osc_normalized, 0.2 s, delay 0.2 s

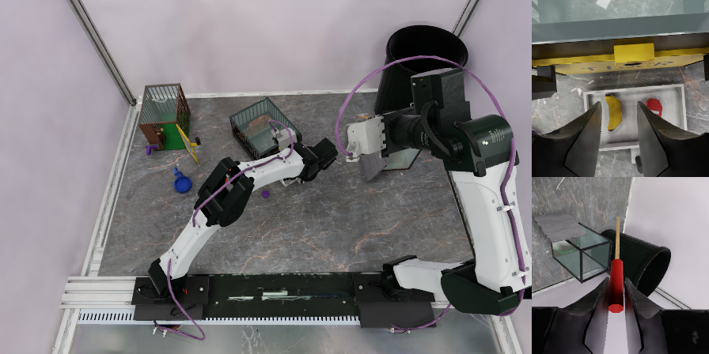R 267 -236 401, 65 33 -69, 68 16 72, 14. L 390 -28 39, 68 36 -64, 49 -87 3, 33. Camera -176 1 949, 50 4 -86, 0 -100 -4

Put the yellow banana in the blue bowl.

[0.000, 0.000, 0.000, 0.000, 0.000, 0.000, 1.00, 0.005, 0.002, -0.006, 0.000, 0.000, 0.000, 0.22]
